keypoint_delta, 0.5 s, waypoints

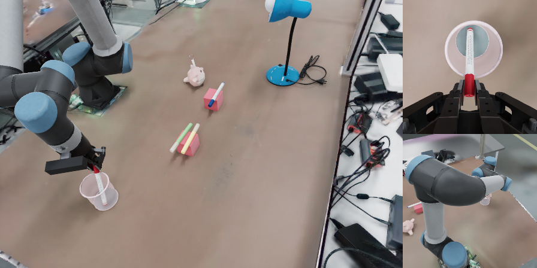R -393 631 447, -2 99 17, -99 0 -12, 15. Camera 762, -8 76 65, 99 11 0

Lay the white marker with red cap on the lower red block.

R496390581493499498523501498
